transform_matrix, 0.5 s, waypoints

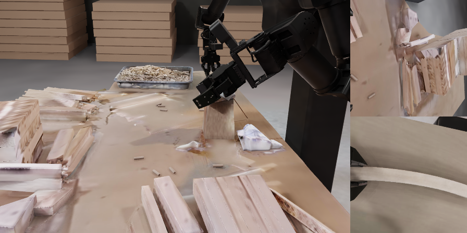R 100 -608 26, -4 26 -97, 99 13 0, 18. L 357 339 256, 79 -18 -58, -24 -97 -3, 107. Camera 509 1227 580, -11 -92 -38, -99 12 0
right matrix: -0.121 0.992 -0.037 0.100 0.958 0.127 0.259 -0.608 0.262 -0.004 -0.965 0.026; gripper: 0.018
left matrix: 0.560 -0.242 0.793 0.357 -0.163 -0.970 -0.181 0.339 0.813 -0.028 -0.582 0.256; gripper: 0.107

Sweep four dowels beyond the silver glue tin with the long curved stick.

right matrix: -0.106 0.994 -0.036 0.107 0.960 0.112 0.255 -0.577 0.257 -0.008 -0.966 0.056; gripper: 0.000
